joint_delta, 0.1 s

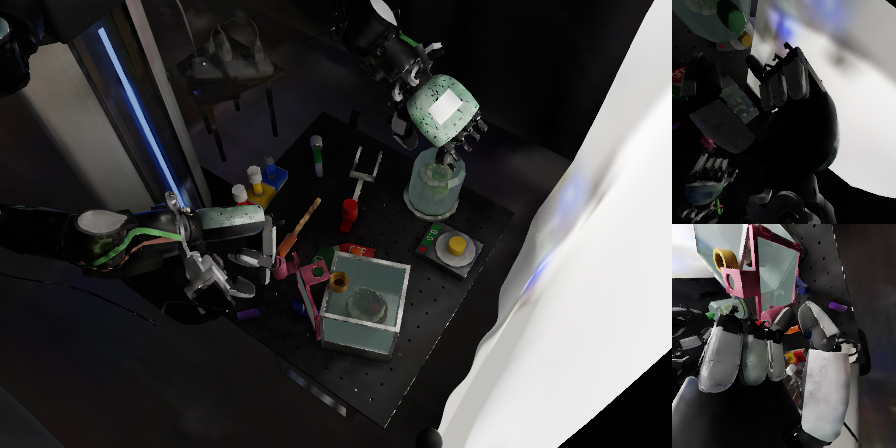R joints -9 -36 52 -117 37 -4, 442 -200 159, 12 -4 -99, -23 -97 1, 8, tips 43 89 65, 44 55 70, 24 75 5, 38 75 -8, 53 71 -22. L joints -3 -68 67 53 48 19, 533 154 170, -2 -23 -97, 99 -11 0, 40, tips 20 -106 77, 22 -40 78, 16 -73 12, 32 -74 0, 49 -73 -10. Camera 724 -396 902, -28 41 -87, 82 57 0

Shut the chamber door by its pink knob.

R518454468406420608498t500500500i500499500 L492536482407420615506t500501500i500499500
